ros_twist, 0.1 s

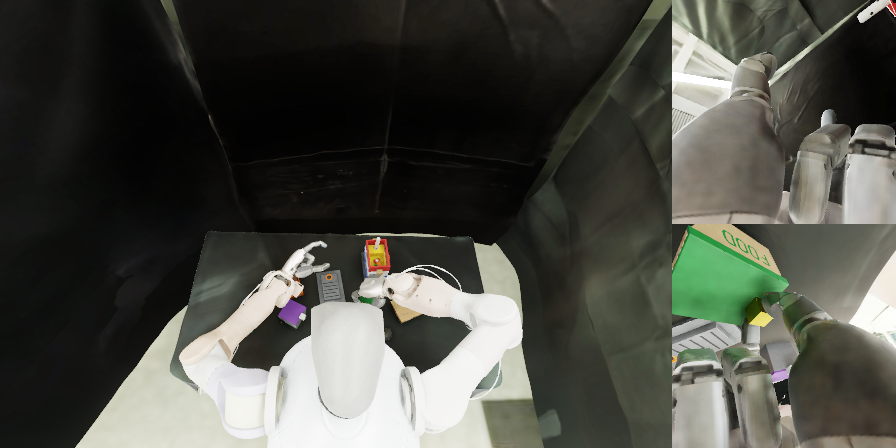R 369 -81 72, -18 21 -96, -71 -71 -2, 14, tips -42 -85 196, -40 -106 195, -22 -78 97, -3 -80 91, 16 -85 80. L 503 56 209, 13 -99 -8, 99 13 1, 68, tips -54 59 199, -51 139 199, -25 78 97, -3 80 93, 15 86 83. Camera -113 10 1352, 56 0 -83, 0 -100 -1

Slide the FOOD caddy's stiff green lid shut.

right_twist: {linear: {x: -0.004, y: -0.002, z: 0.001}, angular: {x: 0.00, y: 0.00, z: 0.00}}
right_gripper: {position: 0.000}
right_thumb: {thumb_x: 0.000, thumb_y: 0.000, thumb_z: 0.000}
right_index: {index_x: 0.000, index_y: 0.000, index_z: 0.000}
right_middle: {middle_x: 0.000, middle_y: 0.000, middle_z: 0.000}
right_ring: {ring_x: 0.000, ring_y: 0.000, ring_z: 0.000}
right_little: {little_x: 0.000, little_y: 0.000, little_z: 0.000}
left_twist: {linear: {x: 0.000, y: 0.000, z: 0.000}, angular: {x: 0.00, y: 0.00, z: 0.00}}
left_gripper: {position: 0.071}
left_thumb: {thumb_x: 0.000, thumb_y: 0.000, thumb_z: 0.000}
left_index: {index_x: 0.000, index_y: 0.000, index_z: 0.000}
left_middle: {middle_x: 0.000, middle_y: 0.000, middle_z: 0.000}
left_ring: {ring_x: 0.000, ring_y: 0.000, ring_z: 0.000}
left_little: {little_x: 0.000, little_y: 0.000, little_z: 0.000}
